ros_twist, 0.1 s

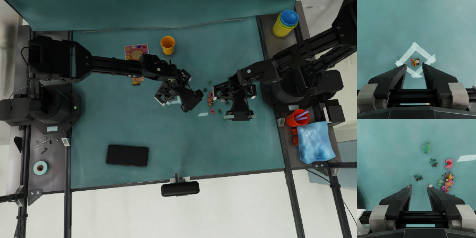R -27 -226 41, 1 1 -100, 7 100 1, 27. L 17 -8 27, 0 0 -100, -64 77 0, 29. Camera -271 -8 861, 21 -1 -98, -10 -100 -1

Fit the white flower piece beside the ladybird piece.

right_twist: {linear: {x: 0.000, y: 0.000, z: 0.000}, angular: {x: 0.00, y: 0.00, z: 0.00}}
right_gripper: {position: 0.027}
left_twist: {linear: {x: 0.000, y: 0.000, z: -0.017}, angular: {x: 0.00, y: 0.00, z: 0.00}}
left_gripper: {position: 0.031}
